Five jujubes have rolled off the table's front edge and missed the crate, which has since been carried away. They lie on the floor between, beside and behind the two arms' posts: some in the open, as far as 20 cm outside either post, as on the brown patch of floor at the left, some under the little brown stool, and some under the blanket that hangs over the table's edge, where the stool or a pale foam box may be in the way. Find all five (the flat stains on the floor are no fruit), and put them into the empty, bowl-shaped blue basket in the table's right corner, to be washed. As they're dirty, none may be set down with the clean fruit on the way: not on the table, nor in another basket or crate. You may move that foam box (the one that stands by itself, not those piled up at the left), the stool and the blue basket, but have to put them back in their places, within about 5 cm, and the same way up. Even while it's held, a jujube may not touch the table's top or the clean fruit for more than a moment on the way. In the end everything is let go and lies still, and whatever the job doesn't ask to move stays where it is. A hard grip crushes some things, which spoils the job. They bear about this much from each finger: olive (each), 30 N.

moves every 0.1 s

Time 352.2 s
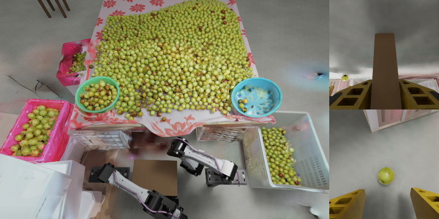C561 R562831332525571566594498466057 L514828270504580560400501505028

R505520514
R508527518
R507526518
R503521516
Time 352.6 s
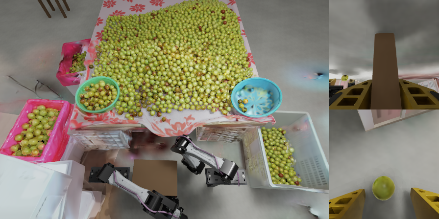C561 R565839337528569566593497463057 L514828270504580560400501505028

R499513511499497500500
R496509508498497502500
R496506504498498502495
R497504502498499502495
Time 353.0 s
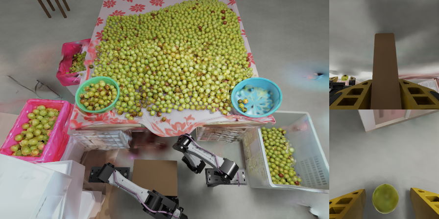C561 R566842339528569567594496465054 L514828270504580560400501505028

R496504500498499503494
R497503500498500503494
R497503499498500503494
R497503499498500503494
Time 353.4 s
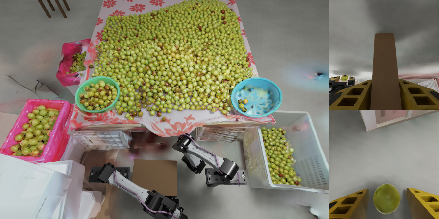C561 R565842339527569567594496465046 L514828270504580560400501505028

R498503500498500502494
R499502500499500502494
R499501500499500501494
R499500500500500501494
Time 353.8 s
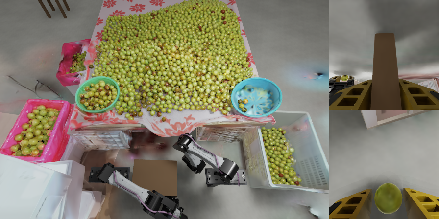C561 R565843339526570566594498465039 L514828270504580560400501505028

R500500500500500500494
R500499500500500500494
R500499500500500500494
R500499500500500500494
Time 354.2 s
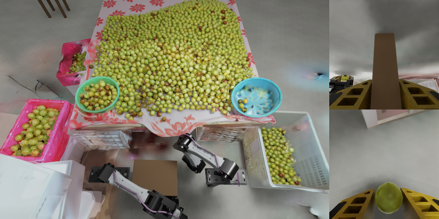C561 R565843339526571566594498465030 L514828270504580560400501505028

R500499500500500500494
R500499500500500500495
R500499500500500500495
R500499500500500500507
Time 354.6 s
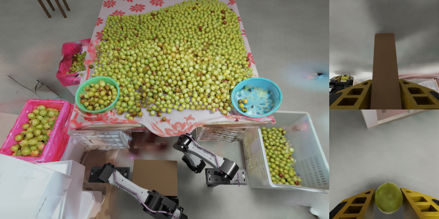C561 R565843339526571566594498465030 L514828270504580560400501505028

hold
hold
hold
R499492495
R497485491499501499500
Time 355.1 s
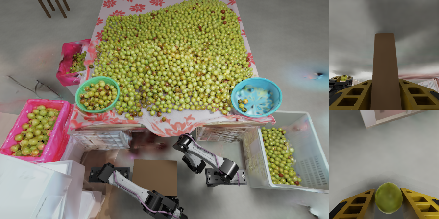C561 R565842339526571566594497465030 L514828270504580560400501505028

R503464486496508498500
R504445487495514497500
R517428490493523495500
R529424489492529492500
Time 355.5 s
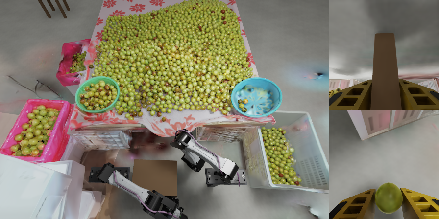C561 R567824335536574557589492455030 L514828270504580560400501505028

R542423485491530489500
R551422479490529485500
R554421475491526484500
R553419475493523483500
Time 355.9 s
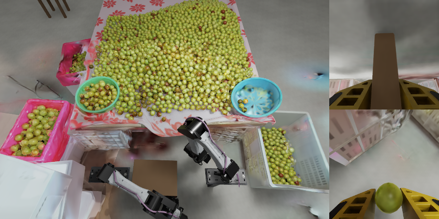C561 R578799333555574540571484432030 L514828270504580560400501505028

R551417480496520483500 L502500503
R550414484499518482500 L503500506
R550412488501516481500 L507500515
R551411489501515480500 L511499522
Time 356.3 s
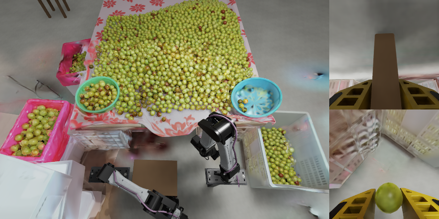C561 R590774333567568529554483417030 L514827270503581558400501504028

R553410491499517481500 L516499535
R555408491496519481500 L519499547503503500490
R555408498493522484500 L521501555505505500490
R553409503490524488500 L521503558506506500490
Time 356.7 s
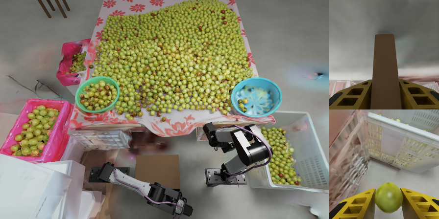C561 R603752334577562517532486406030 L519826277501583555400501500028

R553414511487524494500 L520504558507507500490
R552420516487524500500 L520504557507507500490
R547431526489519506500 L519503557507507500490
R541444533491515512500 L519503557507507500490
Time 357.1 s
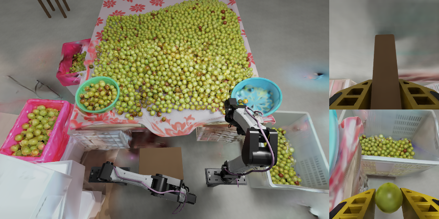C561 R623724348577563491499487401030 L524826290501584555400502499028

R500500500500500500500 L500500500500500500490
R500500500500500500500 L500500500
R493506490 L495500492
R508483512504503499500 L494501494
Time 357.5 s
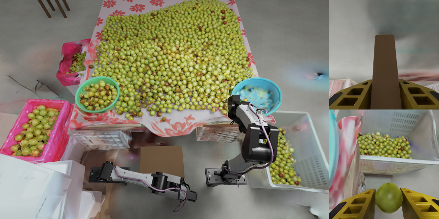C561 R624726347575565488499483402030 L525826292501584554400502499028

R506484511505502498500 L494501495
R502491503 L495501495
R502492502 L494501496
R502492502 L495501495
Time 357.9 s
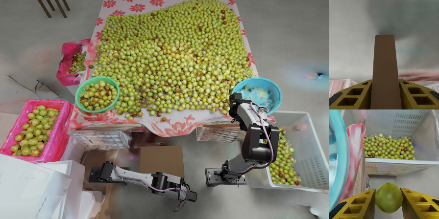C561 R625724350575565490498487401030 L525826292501584554400502499028

R502493501 L495501496
R502495499 L495501498
R501497498 L496501500
R501498499 L497501502
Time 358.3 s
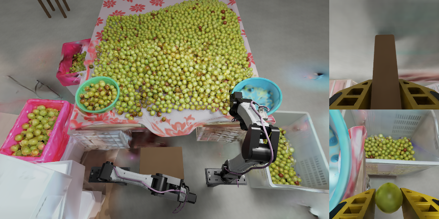C561 R625723350575565489497487401030 L525826290501584554400502500028

R501498500 L497501503
L497500503
L498501503
L498501503
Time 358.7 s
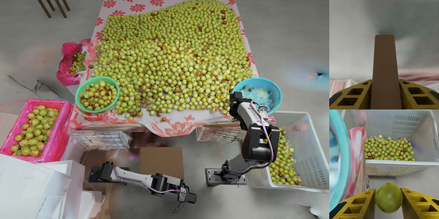C561 R625722350576564489497487401030 L525826290501584554400502500028

L498500503
L498500503
R504493505502501501500 L497502502502499500490
R508485509504502502500 L497503502503499500490
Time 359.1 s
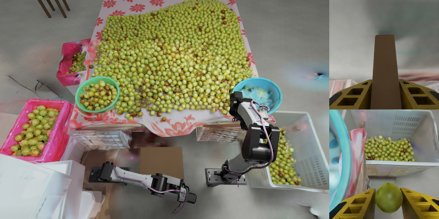C561 R626722350576564489497487401030 L525826290501584554400502500028

R515473526507503507500 L497504501504499501490
R518467539508503513500 L497505501505499501490
R520474553505500521500 L497506500507500501490
R518486557502496526500 L495506500508501501490
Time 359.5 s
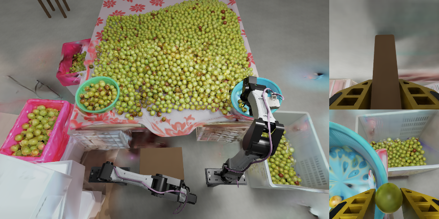C561 R635708366570571493490500401030 L525827290501583555400502499028

R514500553499492528500 L495506500508501501490
R510508549499490528500 L495506501508501501490
R504523541500489525500 L496504503507501501490
R502534538501490523500 L497503504506501501490
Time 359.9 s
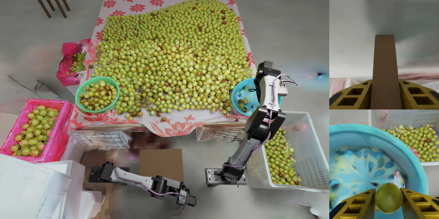C561 R643708382555584496494500400030 L524828288501582557400501499028

R497556530501491519500 L497503505506502501490
R496569529501493516500 L497503505506502501490
R494566523503495512500 L497503505506502501490
R494557521504496508500 L497503505506502501490
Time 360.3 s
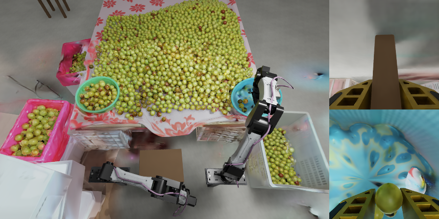C561 R643726387543590494497495400030 L524828288500582557400501498028

R495539517505496505500 L497503506506503501490
R496525515506497504500 L497503506506503501490
R496515513506497503520 L497503506506504501490
R496512510504497503520 L497503506506504501490
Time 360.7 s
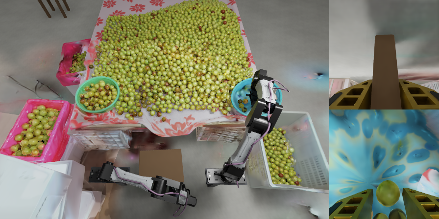C561 R643732389543590497498498400043 L524828288499582557400501497028

R495511507503497504513 L497503506506504501490
R494510506502497504500 L497503506506504501490
R494510505502497504500 L497503506506504501490
R494510504501497504500 L497503506506504501490
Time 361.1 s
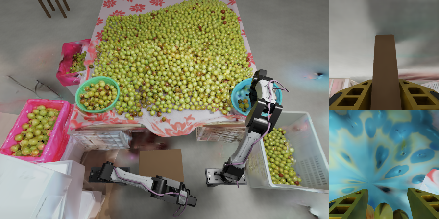C561 R643733390543590498498499400050 L524828288499582557400501497028

R494509504501498504500 L497503506506504501490
R496505503501498503500 L497503506506504501490
R497504502 L497503506506504501490
R499502501 L497503506506504501490
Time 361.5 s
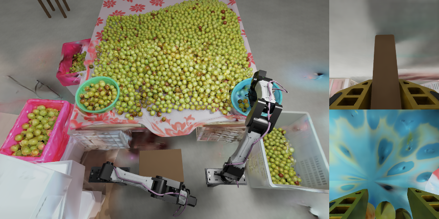C561 R642735390540592500500500400050 L524828288499582557400501497028

L497503506506504501490
L497503506506504501490
L497503506506504501490
L497503506506504501490
L497503506506504501490
L497503506506504501490
L497503506506504501490
L497503506506504501490
L497503506506504501490
L497503506506504501490
R497491499 L498503508506504501490
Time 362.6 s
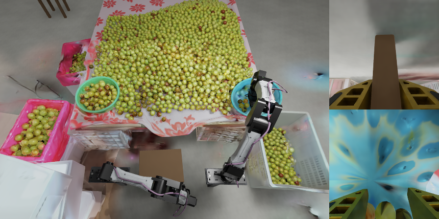C561 R642735391539592500501500400050 L524828288499582557400501497028

R493484498 L499503511506504501490
R483464496 L501503517506505501490
R475444493 L503502523506505501490
R468429493501501499540 L505502529506506501490
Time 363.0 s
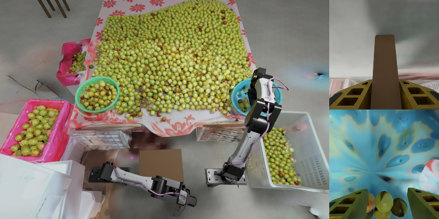C561 R638729391538592499501498400059 L524828288499582557400501497028

R465420489502501499540 L507502534506507500490
R473432485502502498526 L509502540507507500490
R481449481500503499506 L511502545507507500490
R500500500500500500500 L500500500500500500490
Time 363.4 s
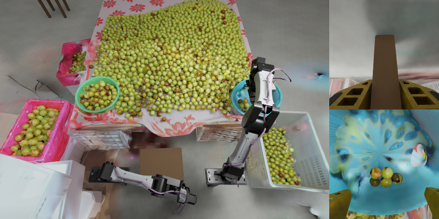C561 R631712391539592502502502400093 L525828291500582557400502498028

R500500500 L500500500
R500503502 L498500494
R498501499 L498500496
R498500499 L498500496
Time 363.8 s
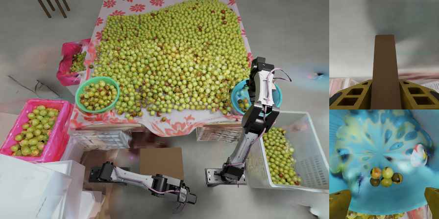C561 R631712392539592502502502400093 L525828291500582557400502498028

L499500498
hold
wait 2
L498496501502501501490
L497493502503502503490
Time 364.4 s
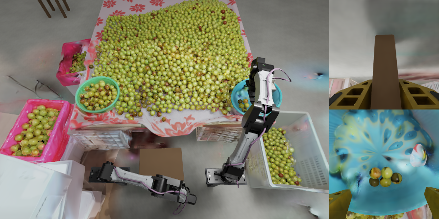C561 R631713391538592502502501400094 L524828290500582557400502498028

L495489503505502504490
R501497500 L494485504506503505490
R501497500 L494486505506503505490
R500497500 L495486507506504505490
